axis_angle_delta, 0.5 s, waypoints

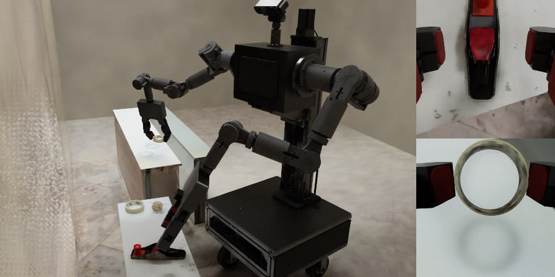R 160 -968 512, -22 -15 -96, -54 84 0, 65. L 686 118 576, 40 -29 -87, -62 -79 -2, 106. Base. Camera 1195 1133 1357, -53 -77 -34, -82 57 0

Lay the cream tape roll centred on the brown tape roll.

right position: -0.1 0.3 0.6; rotation: 0.58 0.33 -0.74 0.4; gripper: 5.0
left position: 0.0 0.0 0.0
base: 0.0 0.0 0.0
